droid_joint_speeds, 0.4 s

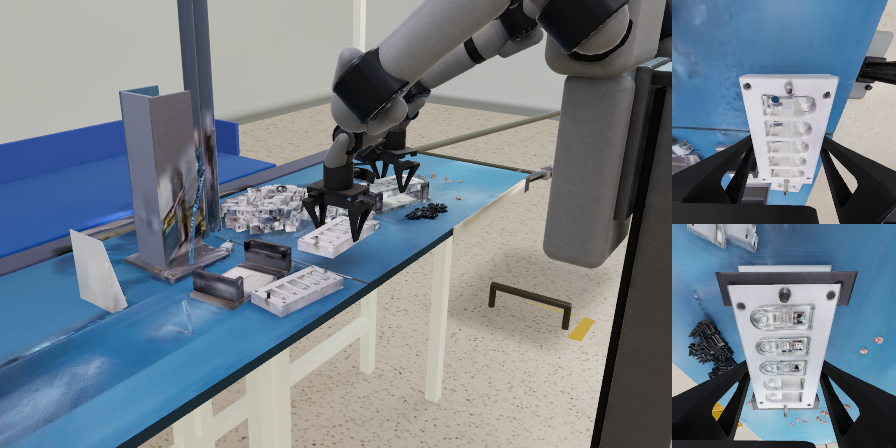R joints -58 24 -76 -42 11 22 -53, 524 -278 49, 1 0 -100, 96 -29 1, 76. L joints -44 30 -69 -100 -16 63 -61, 417 82 67, -1 1 -100, -100 -8 1, 76. Camera -277 1014 537, 56 -75 -36, -80 -60 1

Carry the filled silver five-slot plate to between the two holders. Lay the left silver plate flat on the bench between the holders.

[0.00, 0.00, 0.00, 0.00, 0.00, 0.00, 0.00, 0.61, 0.22, -0.35, -0.08, 0.21, -0.09, 0.13, 0.15, 0.62]
